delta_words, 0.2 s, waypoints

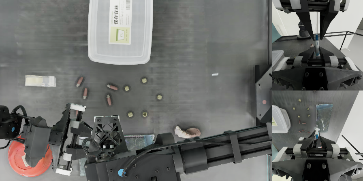R -5 669 -116, -1 100 -1, 4 -1 -100, 17. L -11 723 -114, 98 1 -21, -21 1 -98, 15. Camera 859, 8 100 1, 100 -8 0

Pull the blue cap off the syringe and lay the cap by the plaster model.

R close 17 L tipaway 0 close 15
